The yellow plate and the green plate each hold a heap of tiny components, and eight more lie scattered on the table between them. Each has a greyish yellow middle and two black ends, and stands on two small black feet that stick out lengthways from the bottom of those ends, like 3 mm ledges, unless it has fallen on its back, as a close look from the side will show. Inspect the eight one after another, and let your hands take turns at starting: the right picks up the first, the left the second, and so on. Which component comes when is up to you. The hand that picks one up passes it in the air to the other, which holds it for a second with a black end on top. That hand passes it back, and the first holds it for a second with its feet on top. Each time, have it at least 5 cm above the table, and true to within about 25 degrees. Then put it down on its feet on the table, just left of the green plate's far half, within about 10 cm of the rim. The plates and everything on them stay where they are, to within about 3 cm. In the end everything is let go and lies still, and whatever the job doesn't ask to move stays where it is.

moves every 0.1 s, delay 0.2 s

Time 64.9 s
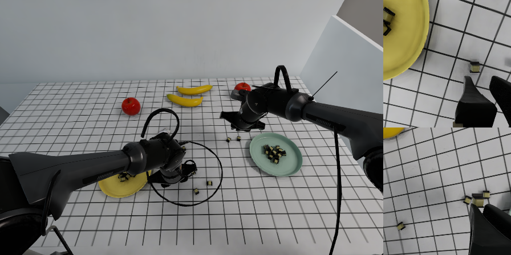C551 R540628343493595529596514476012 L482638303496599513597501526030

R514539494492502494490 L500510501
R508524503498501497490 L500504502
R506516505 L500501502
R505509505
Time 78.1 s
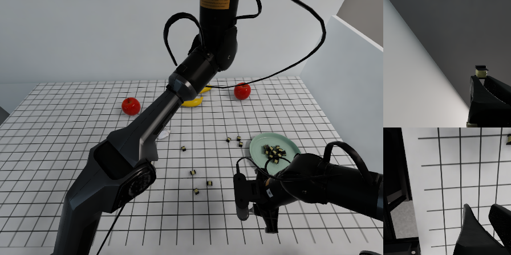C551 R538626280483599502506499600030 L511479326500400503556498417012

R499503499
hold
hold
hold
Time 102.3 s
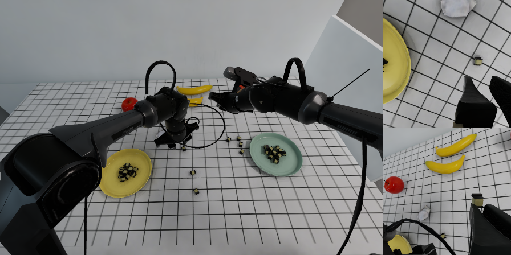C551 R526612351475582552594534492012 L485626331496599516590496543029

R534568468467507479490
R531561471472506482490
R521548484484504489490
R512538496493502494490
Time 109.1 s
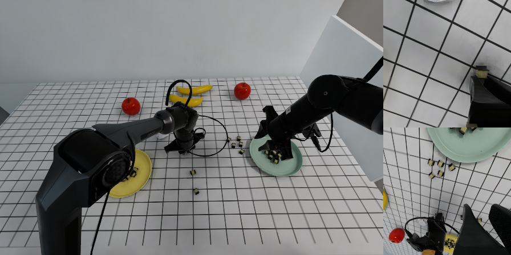C551 R548606318475594522514525404030 L490643334494599512592501540012

L500500500500500500489
L500494500
L499488500
L509475501508510498490
L519461504516521496490
L533464504526535494490
L544472506533544492490
L551481504536548490490
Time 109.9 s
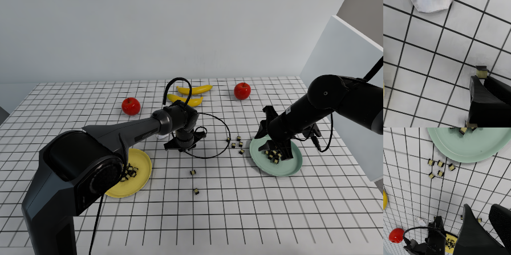C551 R548606318475594522514525404030 L494635335500597526597494522012

L554482503537550488490
L558479500537550486490
L560476497537550485490
L562474491537549481490
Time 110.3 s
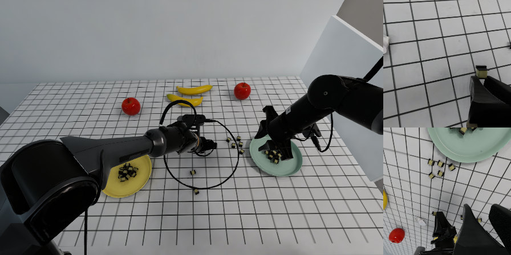C551 R548606318475594522514525404030 L511632336538576553589486456012

L562473487537548479490
L558475483535545475490
L554477480534543473490
R499502503498500499510 L545478480530536473490
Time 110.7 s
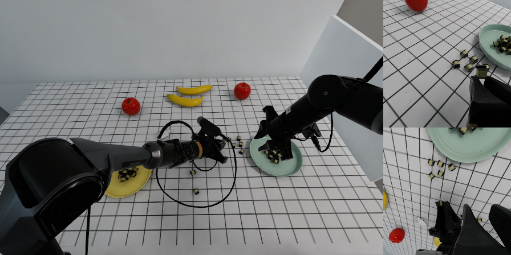C551 R548606318475594522514525404030 L529626332576546547555495416012

R498503506497500499510 L538477482527530473490
R495510515493499498505 L524478490519519480490
R492516523490499497500 L514482495512512486490
R492524520492499497500 L506487501506505492490
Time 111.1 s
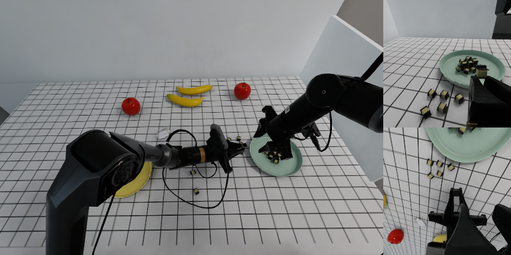C551 R548607319476595518514522404040 L543623325597513522520511403012

R493528513496499498500 L503491504503502495490
R496521507 L501493505502500497490
R497514506 L501493505
R499508504 L501493505
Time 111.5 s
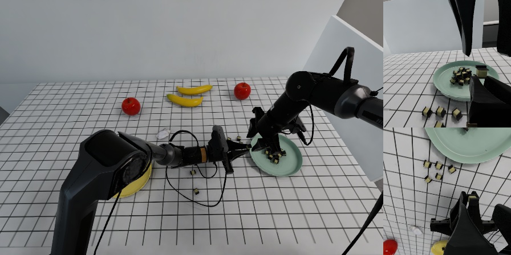C551 R545615323478597510515513402040 L544622324598507517516514402012

R500506503 L501493505
R500505503 L500494504
R500505503 L500496503
R500504503 L500498502
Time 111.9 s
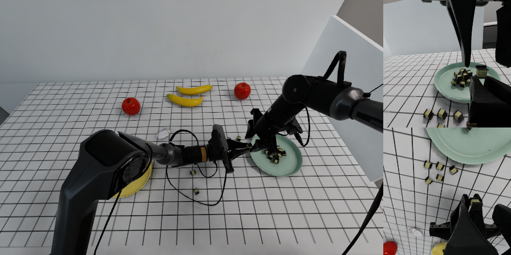C551 R545616323478597510515514402040 L544620325598505517516515402012

R500504503
R501503502
R501502501
hold
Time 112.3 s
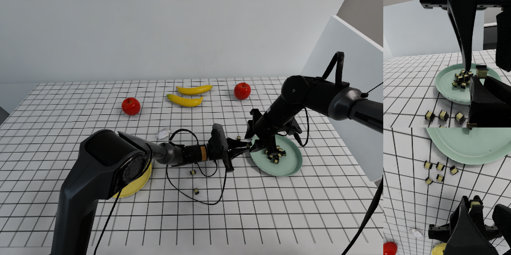C551 R545616324478597511515514402040 L544620325598505517516515403012

hold
hold
R500500500500500500460
R500500500500500500460
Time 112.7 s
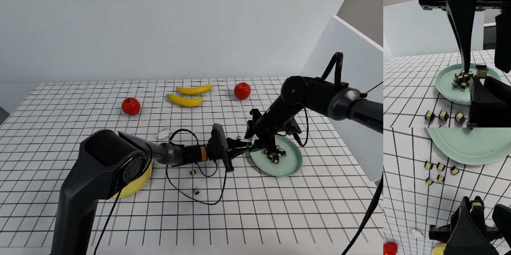C551 R545617324478597511515514402032 L544620326598505517517515403012

R500500500500500500476
R500500500500500500489
R500500500500500500489
R500500500500500500489
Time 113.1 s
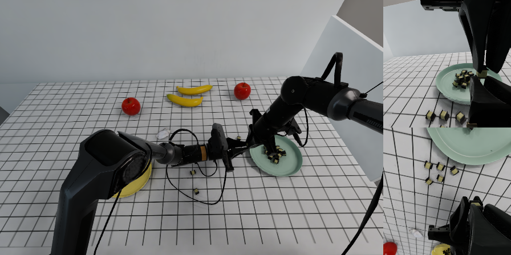C551 R545617324478597511515514402012 L544620326598505518517515403012

L500500499500500500540
L500500499500500500540
L500500500500500500530
L500500500499500500511
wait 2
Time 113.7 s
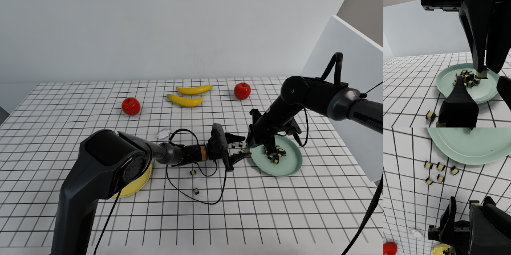C551 R545617324478597511515514402012 L544620326598505518517515403052

hold
hold
hold
hold
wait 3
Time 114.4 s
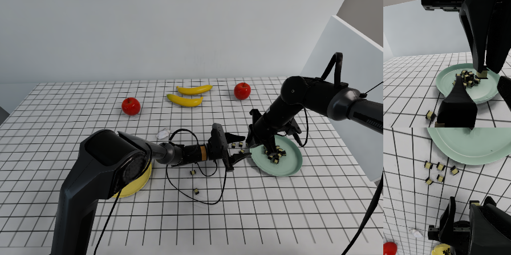C551 R545617324478597511515514402012 L544620326598505518517515403052

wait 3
L500500500501500500460
L500501500501500501460
L500501500501500501463
L499501500500500500482
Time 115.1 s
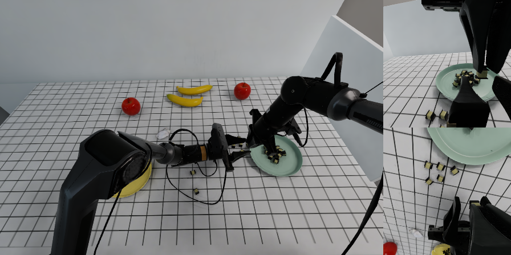C551 R545617324478597511515514402012 L544620326598505518517514403018

L499500500500500500489
L500500500501500500489
L500500499500500500489
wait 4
R500500500500500500519
R500500500500500500519
R500500500500500500513
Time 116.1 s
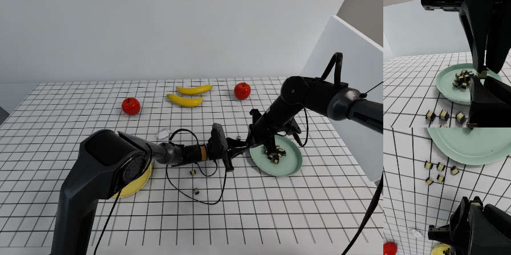C551 R545617324478597511515514402023 L544620326598505518517515403012

hold
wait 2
R502495500 L494500501501500501490
R503490499 L488500501501499502490
R500487486502488496500 L466491504504498503490
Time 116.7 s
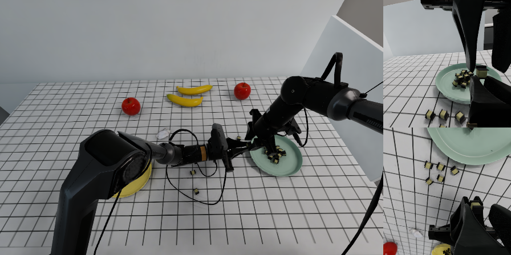C551 R545617324478597511515514402030 L544620326598505518517514402012

R498484475505476493500 L447483507507497503490
R494493461508461490500 L460456525514494496490
R490507451508451488500 L482433541519491489490
R490516449508446487500 L505415546521491483490
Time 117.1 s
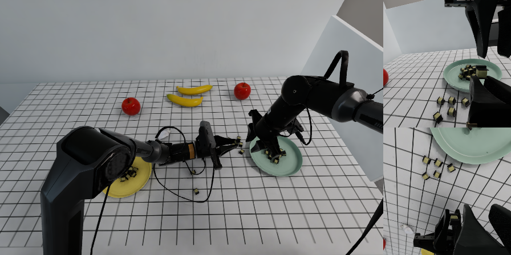C551 R544614317481598510537517409030 L530615330597506524523521405012

R491517452509444488500 L514404547520491479490
R492515456510443489500 L516398540519492476490
R492515457510443490500 L517396531517493474490
R493514459509443491500 L515396520515495472490
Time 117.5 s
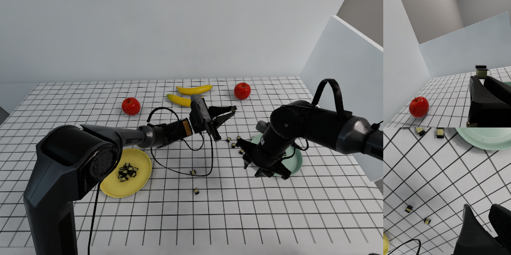C551 R542620299490599507586512450030 L532586346592480534539536415012

R494514461508443492500 L513397513514496472490
R495512467507450494500 L506399504512498471490
R496510473507456495500 L501399497512499470490
R496505484505471497500 L493400488511501469490
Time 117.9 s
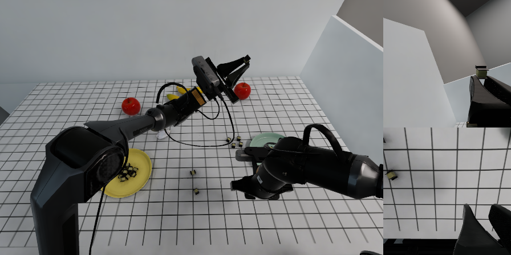C551 R540626285495599509599504513030 L535551353578446532556536425012

R497501492504482499500 L487402482510503468490
R497499498503492501500 L479406474509505467490
R498498500502496501500 L472409469509507466490
R498498501 L464416463508509466490
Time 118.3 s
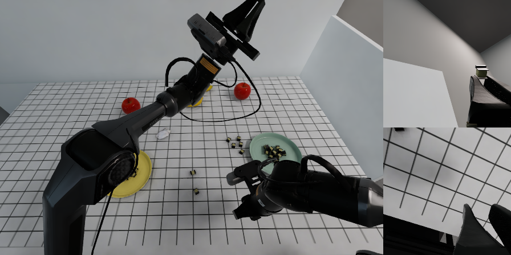C551 R539628280496599511592499539030 L531516348553418522567525430012

R498498501 L458422459508510466490
R498497502 L458438461506511470490
R498497502 L460451465505511473490
R498498501 L475472477503509483490
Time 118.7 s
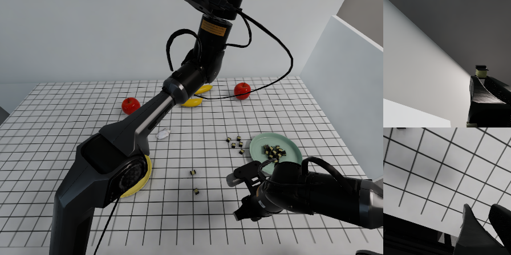C551 R539627280496599512592499540030 L516486333514401506566504425012

R499498501 L487486487501506490490
L499497497500504497490
L504501500
L506503501
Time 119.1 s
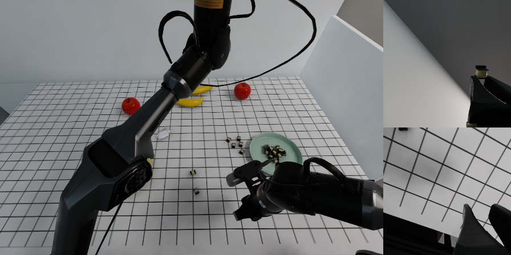C551 R539627280495599512592500540030 L509479328501400503562498422012

L506503501
L506503501
L506503501
L505502501
